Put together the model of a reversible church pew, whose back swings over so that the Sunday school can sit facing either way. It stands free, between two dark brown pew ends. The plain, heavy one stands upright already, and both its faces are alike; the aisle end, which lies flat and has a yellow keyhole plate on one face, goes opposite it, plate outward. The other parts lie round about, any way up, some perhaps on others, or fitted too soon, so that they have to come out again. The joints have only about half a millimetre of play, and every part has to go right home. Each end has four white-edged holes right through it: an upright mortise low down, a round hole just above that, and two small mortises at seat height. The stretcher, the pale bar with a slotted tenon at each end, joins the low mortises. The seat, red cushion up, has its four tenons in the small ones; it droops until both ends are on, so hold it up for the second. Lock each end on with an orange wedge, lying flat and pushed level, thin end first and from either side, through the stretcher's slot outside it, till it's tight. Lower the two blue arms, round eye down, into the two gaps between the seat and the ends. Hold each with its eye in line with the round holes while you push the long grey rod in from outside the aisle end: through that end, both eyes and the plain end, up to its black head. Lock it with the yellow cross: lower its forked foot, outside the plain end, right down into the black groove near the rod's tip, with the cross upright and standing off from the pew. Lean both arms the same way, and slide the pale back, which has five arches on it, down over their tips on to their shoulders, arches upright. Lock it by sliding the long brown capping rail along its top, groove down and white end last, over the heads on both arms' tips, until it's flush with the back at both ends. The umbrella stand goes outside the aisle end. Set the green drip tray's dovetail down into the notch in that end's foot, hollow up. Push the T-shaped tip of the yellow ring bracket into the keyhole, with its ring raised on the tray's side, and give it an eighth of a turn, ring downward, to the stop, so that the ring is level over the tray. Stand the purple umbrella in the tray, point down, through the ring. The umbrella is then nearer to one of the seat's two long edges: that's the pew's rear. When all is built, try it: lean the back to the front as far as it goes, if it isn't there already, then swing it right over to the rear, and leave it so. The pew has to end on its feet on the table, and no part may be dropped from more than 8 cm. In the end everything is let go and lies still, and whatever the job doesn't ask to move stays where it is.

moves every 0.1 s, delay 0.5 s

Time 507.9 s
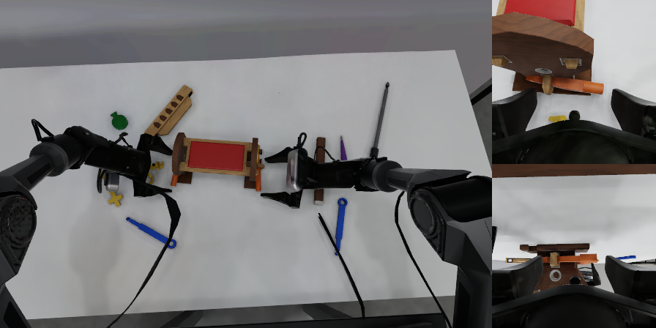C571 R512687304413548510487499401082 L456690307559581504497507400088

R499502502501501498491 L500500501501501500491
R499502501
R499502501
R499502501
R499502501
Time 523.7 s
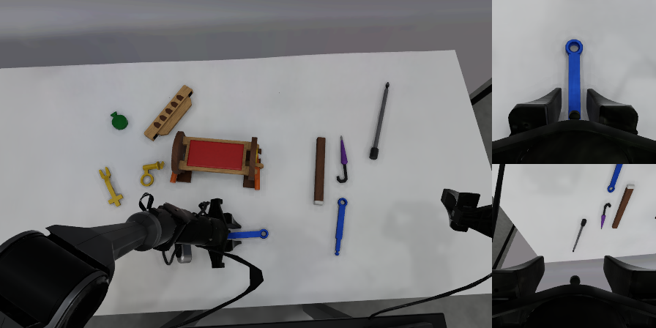C571 R589621278505583556400500510078 L497692269552585502505500400030

hold
hold
L492487500
L485475500
L491463495504511501500
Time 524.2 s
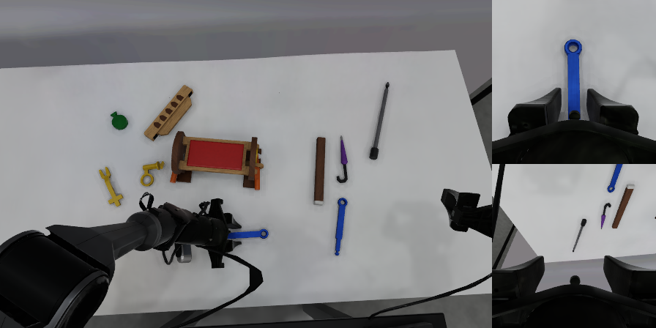C571 R589621278505583556400500510078 L497692269552585502504500400030

L499459490508522502500
L514466483510531504500
L525473482512536506500
L534480482513538508500
L536485483514538510500
L537489484516536511500
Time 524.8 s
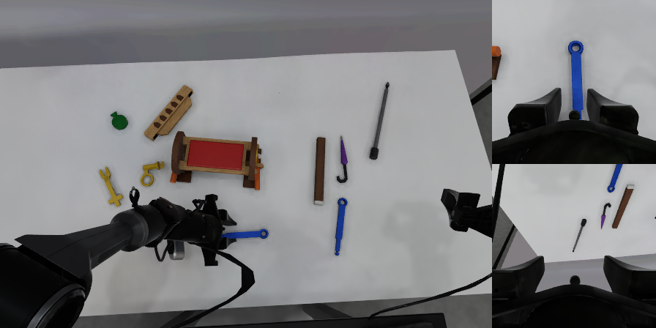C571 R589621278505583556400500510078 L494683269552586500495503400030

L537493484516535512500
L538498484518534513500
L539499484519534513500
L541501485522532514500
L542502486523531513500
